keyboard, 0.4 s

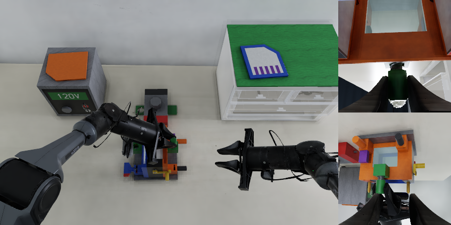R 146 704 268, -80 56 20, -23 1 -97, 30. L 7 730 330, 73 68 2, -3 0 100, 19. Camera 865, 0 86 51, 100 0 0

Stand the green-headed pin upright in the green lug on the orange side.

R> x1 L> d1 r1 z15
